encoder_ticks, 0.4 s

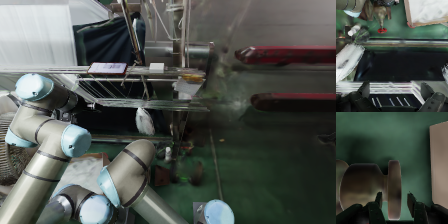R joints 146 -35 106 -171 -103 53, 279 298 176, 27 1 -96, -5 100 -1, 46. L joints 72 -128 112 -103 -81 -14, 367 315 799, 48 2 -88, 1 100 3, 88. Camera -83 -64 1341, 63 4 -77, 3 -100 -2
3713,1651,3257,100,872,2648,46,2869,597,3324,882,1124,1890,88

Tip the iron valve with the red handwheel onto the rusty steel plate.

3710,1671,3247,89,872,2645,47,2869,597,3324,882,1124,1890,88
